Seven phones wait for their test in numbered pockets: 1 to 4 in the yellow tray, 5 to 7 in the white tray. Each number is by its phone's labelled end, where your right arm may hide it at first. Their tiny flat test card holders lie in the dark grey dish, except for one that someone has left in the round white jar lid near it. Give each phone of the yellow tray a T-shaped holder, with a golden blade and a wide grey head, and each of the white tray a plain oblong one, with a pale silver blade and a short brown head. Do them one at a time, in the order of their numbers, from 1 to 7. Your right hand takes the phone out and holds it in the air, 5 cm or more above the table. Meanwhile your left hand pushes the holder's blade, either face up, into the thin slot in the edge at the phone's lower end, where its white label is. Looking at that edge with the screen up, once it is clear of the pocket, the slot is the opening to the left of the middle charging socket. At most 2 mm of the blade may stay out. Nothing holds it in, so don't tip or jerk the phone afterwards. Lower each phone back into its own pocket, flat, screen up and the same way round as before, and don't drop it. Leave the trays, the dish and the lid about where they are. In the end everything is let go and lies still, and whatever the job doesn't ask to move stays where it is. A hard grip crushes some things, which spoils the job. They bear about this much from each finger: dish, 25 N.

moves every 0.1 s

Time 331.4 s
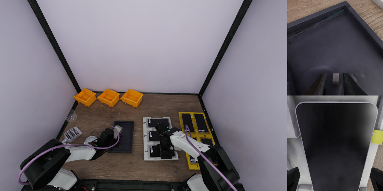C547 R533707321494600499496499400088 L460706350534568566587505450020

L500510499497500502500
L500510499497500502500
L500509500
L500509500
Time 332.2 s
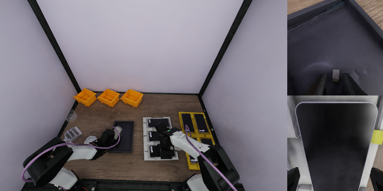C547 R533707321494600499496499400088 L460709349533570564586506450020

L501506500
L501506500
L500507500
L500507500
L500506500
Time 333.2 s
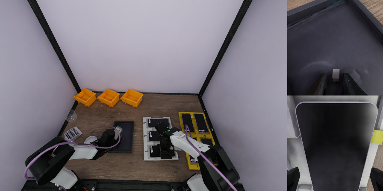C547 R533707321494600499496499400088 L460710349532570563586506450020

L500502500
hold
L500502499
L500502499
R500500501 L500502499499500501495
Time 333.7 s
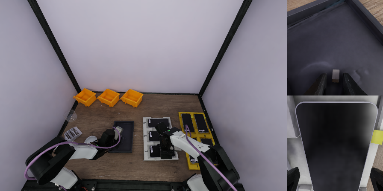C547 R533707321494600499496499400088 L460710350532570564586506450019

R499500501 L500502499499500501495
R499504501498500499500 L500502499499500501494
R499507501497500498500 L501502498498501501495
R499507501497500498500 L501502498498501501495
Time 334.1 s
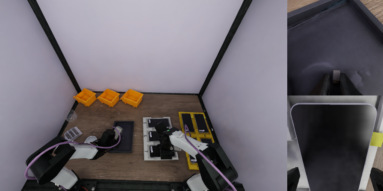C547 R534709320496600496496496400088 L460710350531570564587506451012

R498505503498500499500 L501502498498501501495
R496503505499500499500 L500502497498501500495
R496503506 L500502497498501500495
R496503506499500499500 L500502497499500500495
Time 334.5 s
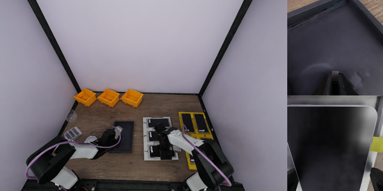C547 R534711320498600493496493400088 L460710350532570564587506450007

R496501506 L499502497499500500495
R496500506 L499502497499500500495
R496499506 L499502497499501500507
R496499505 L499502497
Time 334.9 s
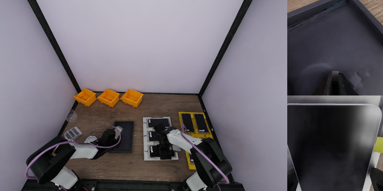C547 R534712320498600492496492400088 L460710350532570564587506450007

R496499505 L500502497
R496499505 L499502497
R496499505 L499502497
R496499505 L499502497
R497499504 L499502497
R498499503 L499502498
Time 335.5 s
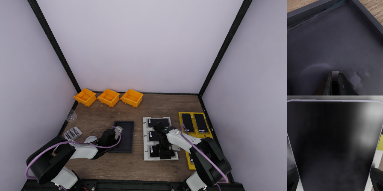C547 R533712321498600492496492400088 L460710350532570564586506450007

R499499502 L499502498
R499498502 L499502498
L499502498
L499502498
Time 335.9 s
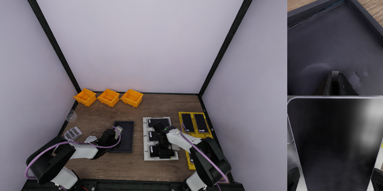C547 R533711321497600493496493400088 L461710350533570563586505450007

L498502499
L498502499
L498502499
L498502498
L499502498
L498502499
L498502500
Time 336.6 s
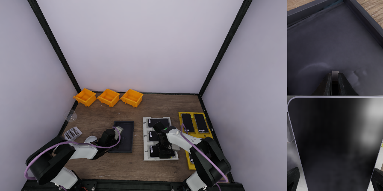C547 R533711322497600493496493400088 L461710349533570563586505449007

L498502500
L498502500
L498501500
L498502500
L498501500
L498501500
R501500499499500500460 L498499501
R501500499499500500460 L500496501501499500500
R500495500500500500460 L501491502502499499500
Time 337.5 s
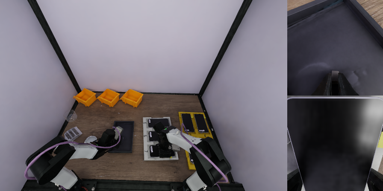C547 R533711321498600492496492400076 L461710349533570563586505449007

R500490501500500500460 L501487503503499499500
R500477502500500500460 L500481503503500499500
R499464503 L501475504503502499500
R492459510501495501490 L505466503504505498500
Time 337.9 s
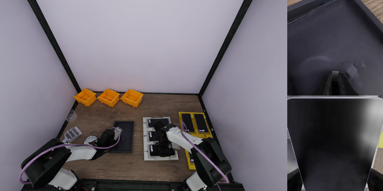C547 R532707322498600491496491400076 L460710347533573560585505448007

R487457516502491501490 L510458504504508498500
R481468523501484501490 L520455503505510498500
R477479526499479500490 L527453504505510498500
R482492520497481498490 L528458507505508497500
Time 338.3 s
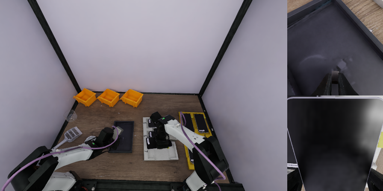C547 R527696329496600495505495400076 L461704344536574556581505442007

R480496521497479498490 L531460504505509497500
R478493524499477499490 L533459503505509497500
R480491523500480500490 L530460505506507496500
R478490527501479500490 L532457506507507495500
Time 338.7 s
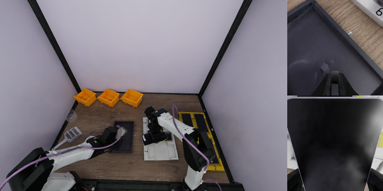C547 R520695338499600493525493403076 L468700341539577550575505434007

R478491526500478500490 L530457506507506495500
R481492523499480499490 L527460507507506495500
R480493524500480499490 L528460511507505494500
R484493519499481499490 L526462514507504494500
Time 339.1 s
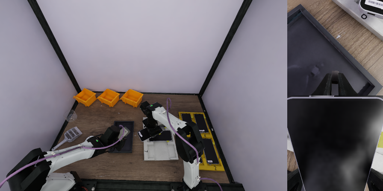C547 R513693346500600493541493409076 L472696339541578547571505430007

R485492518499482499490 L526464515507503494500
R488493514500485500490 L524466515508503494500
R491494511500487499490 L522471516507502494500
R493495508499488499490 L520474517507501494500
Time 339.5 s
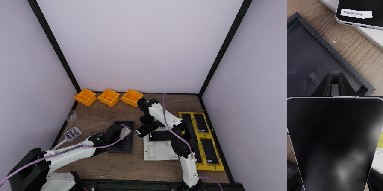C547 R510692351501600493551493414076 L475694339542578546569505428007

R492495509500489499490 L520473518507500494500
R493496509500491500490 L521472518508500493500
R495497507500492500490 L521471518508500493500
R496497505500493500490 L519471518508500493500
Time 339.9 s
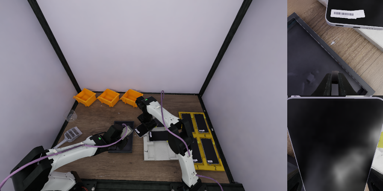C547 R508691354502600492557493418076 L476695340542579545568505427007

R496496506501493500490 L519471520508499493500
R495496506501493500490 L520470520508499493500
R495496506501494500490 L519471520508499493500
R496497505501495500490 L518471519508499493500
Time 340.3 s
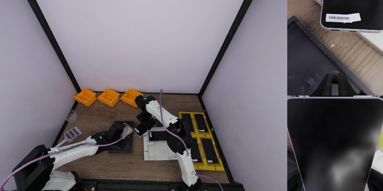C547 R506691356502600492560493421076 L477694341542579545568505427007

R498498503500496500490 L516472517508499493500
R499498502 L516472517508499493500
R499498502 L516472517508499493500
R499498502 L516472517508499493500
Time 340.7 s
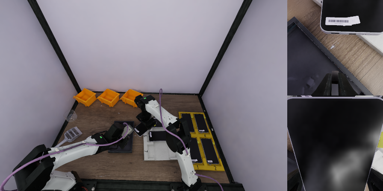C547 R506691356502600492562492422076 L478693341543578546568505427007

R499498502 L515474516508499493500
R499498502 L511481512506499495500
R499498502 L506489507504499497500
R500500501 L502495504
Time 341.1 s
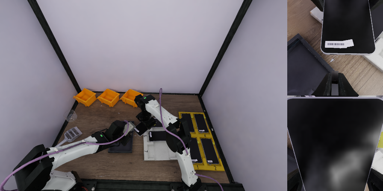C547 R506690356502600492563493423076 L482688344547573549568505427007

L500498502
hold
hold
hold
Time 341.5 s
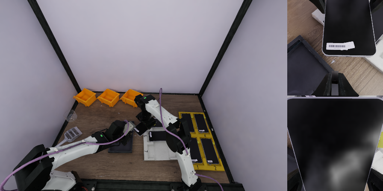C547 R506690356502600492563493423076 L482687345547573550569506428007

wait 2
L500501500500501499500
L500501500501502498500
L501501501502503497500
L501502501503504497500
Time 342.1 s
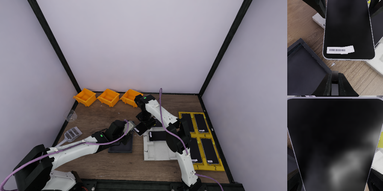C547 R506690356502600492563493423076 L483686346548570552569506428007

L501505498503505497500
L499509497502506498500
L497512496501506499500
L496512496501505500500
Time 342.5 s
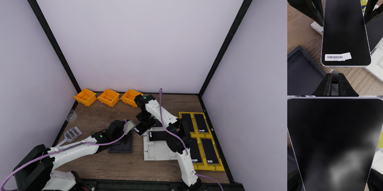C547 R506690356502600492563493423076 L484684346553566553567505426007

L496512496501505500500
L496513495501505500500
L495514495500504500500
L494514495500504501500
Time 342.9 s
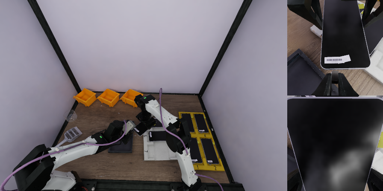C547 R506690356502600492563493423076 L485684347555564554566506425007

L494514495499504502500
L494514495499503502500
L494514494498503502500
L494513494498502502500
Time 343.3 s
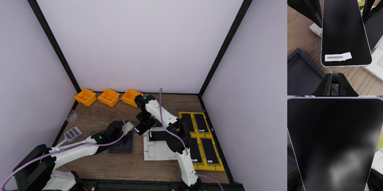C547 R506690356502600492563493423076 L484686346556564553565506424007

L497508496
L499503498
hold
hold
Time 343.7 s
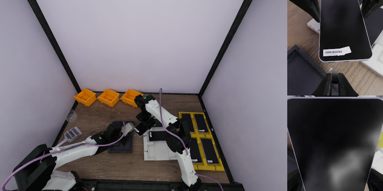C547 R506690356502600492563492423076 L484688345556565551563506423007

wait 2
L500500501
L501500502499499501500
L502500503
L503499504499498501500
L504497505499497501500
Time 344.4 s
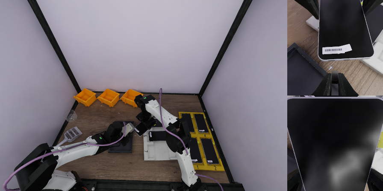C547 R506690356502600492563492423076 L483689345556566551563506423007

L505494506499497501500
L506492507499496501500
L507490509499496500500
L506490508500496500500
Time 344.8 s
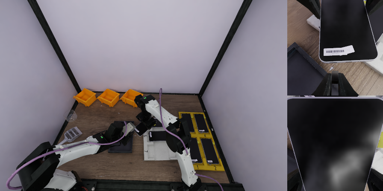C547 R506690356502600492563492423076 L484690346554567551564506424007

L504491506500496500500
L503492504499497500500
L503492504499497500500
L504491504
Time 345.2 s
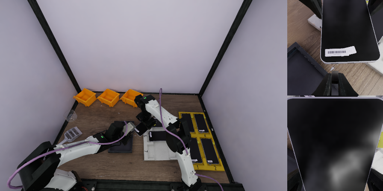C547 R506690356502600492563492423076 L484690347553568551565506424007

L504491504
L504491503
L502496501
hold
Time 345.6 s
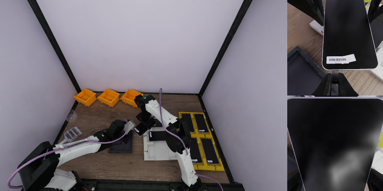C547 R506690356502600492563492423076 L485687348553567552566505425007

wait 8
R498500499
R496500498500499500490
R496500498
R495500497
R495500497
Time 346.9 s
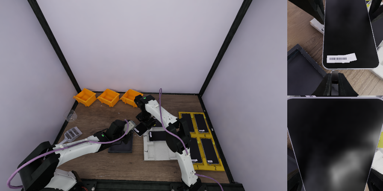C547 R506690356502600492563492423076 L484688348552568552567505426007

R496500498
R497500499
R497500499
R497500499
R497500499
R497500499
R497500499
R497499499
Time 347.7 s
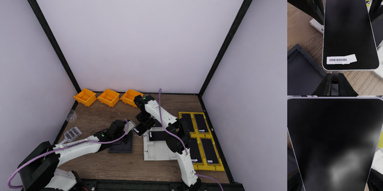C547 R505690355503600492564492423076 L484688348552568551567505426007

R498500499
R498500499
L501498501
L501498501
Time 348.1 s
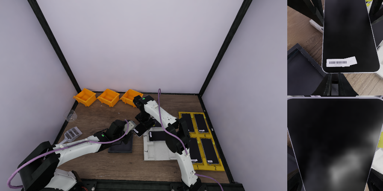C547 R505690355503600492564492424076 L484688348552568551567505426007

L501498501
R502499501 L501498501
R502499501
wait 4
L502499501
L502498502
L503498503
L504498503
L504498503
L503498503
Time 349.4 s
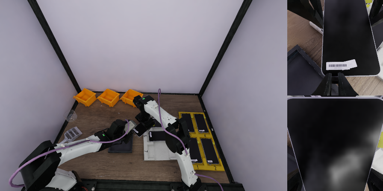C547 R505690355503600492564492424076 L485688348552568551567505426007

L503498502
L503498502
L502498502
L502499501
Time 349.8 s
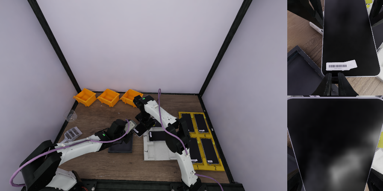C547 R505690355503600492564492423076 L485688348552568551567505426007

L502498501
L502499501
L502498501
L501498501
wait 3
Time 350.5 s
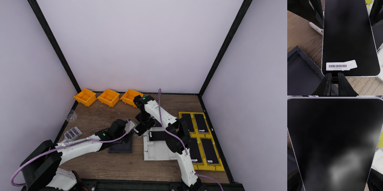C547 R505690355503600492564492423076 L486688349552568551567505426007

L501499500501500499514
L501499500501500499512
L500499500501500500509
L497504498
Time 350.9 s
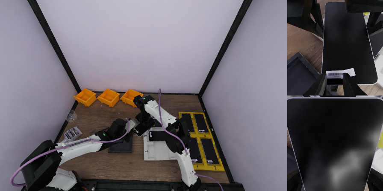C547 R505690355502600492564492423076 L487686350554565554567506426019

L495508496497500503500
L495509496497500503500
L493508494497500503500
L492508493497500503500
L490507491497500502500
L488506490498500502500
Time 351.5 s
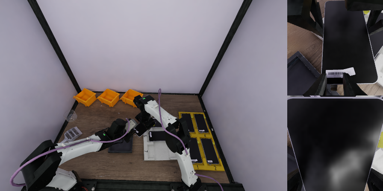C547 R505690355502600492564492423076 L487686350554565553567506426019

L486506488
L487509488497500503500
L487513487496500503500
L487515488496500504500
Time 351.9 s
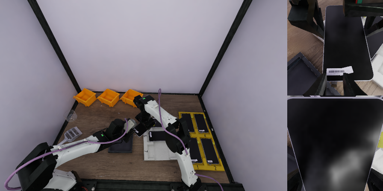C547 R505690355502600492564492423076 L486683349555564554567506426019

L487515488496500504500
L489514489496500504500
L490514491496500503500
L490515491496500503500
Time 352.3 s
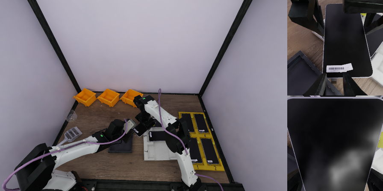C547 R505690355502600492564492423076 L485683348554564554567506426019

L490515492497500503500
L491515491497500503500
L493513492497500503500
L496506496
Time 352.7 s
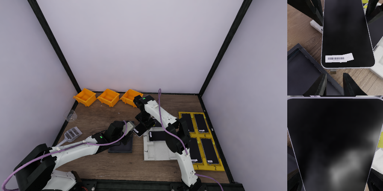C547 R505690355502600492564492423076 L483687346553567552567505426019

L498501498
hold
hold
hold
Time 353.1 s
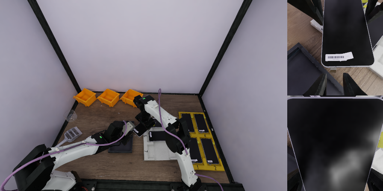C547 R505690355502600492564492423076 L483687346553567552567505426019

L499502500
L499502500
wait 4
L499501500
L498501499
L497501497
L496499495
L497500497501500499481
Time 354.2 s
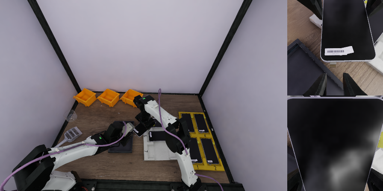C547 R505690355502600492564492423076 L482688344552568552567505426015

L499500499501500499481
L501503502501500499490
L503504504
L505505505
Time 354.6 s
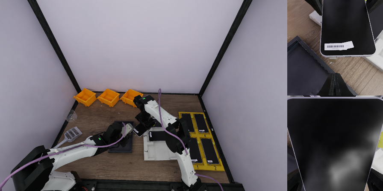C547 R505690355502600492564492423076 L481689344552569551567505426000

L506505507
L507504508
L507502508
L506499507
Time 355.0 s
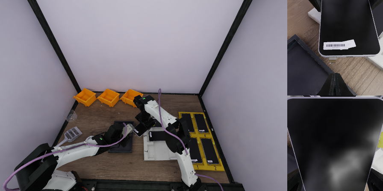C547 R505690355502600492564492423076 L482692344551569551567505426000

L506498506
L505496506
L505497506
L505497505
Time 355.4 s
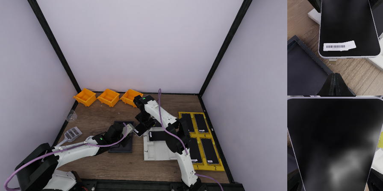C547 R505690355502600492564492423076 L482692344552569551567505426000

L505497505
L504497505
L503497504
L502496503
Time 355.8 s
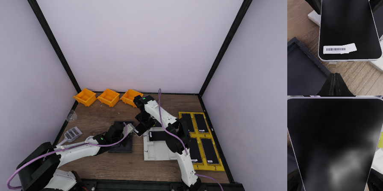C547 R505690355502600492564492423076 L483692345552568552567506426000

L502496502
L501497501
L501498501
L501498501
L501498501
L501498501
L501498501
L501498501
L501498501
L501498501
L501498501
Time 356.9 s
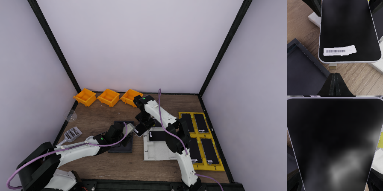C547 R505690355502600492564492423076 L483691346553567552567506426000

hold
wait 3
R497500498500499500490
R495500497
R494500496500498500490
